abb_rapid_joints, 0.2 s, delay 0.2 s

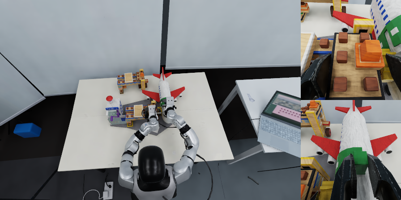R joints -73 -46 35 14 83 36 -42, 477 -146 209, 93 -1 -38, -1 -100 -1, 18. L joints -77 8 -36 25 -74 35 65, 439 -37 163, 88 -5 -48, -3 -100 5, 77. Camera -83 6 1153, 52 -3 -85, -9 -100 -2
T_ROB_R: MoveAbsJ [-73.1,-46.1,35.1,14.3,83.2,36.2,-41.9], vmax, fine, tool0;
T_ROB_R: g_MoveTo 18.0;
T_ROB_L: MoveAbsJ [-77.0,7.5,-35.8,25.1,-73.9,34.8,65.5], vmax, fine, tool0;
T_ROB_L: g_MoveTo 77.4;

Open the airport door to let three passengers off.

T_ROB_R: g_MoveTo 3.7;
T_ROB_L: MoveAbsJ [-77.5,8.3,-34.6,22.6,-75.4,37.9,68.9], vmax, fine, tool0;
T_ROB_L: g_MoveTo 79.6;
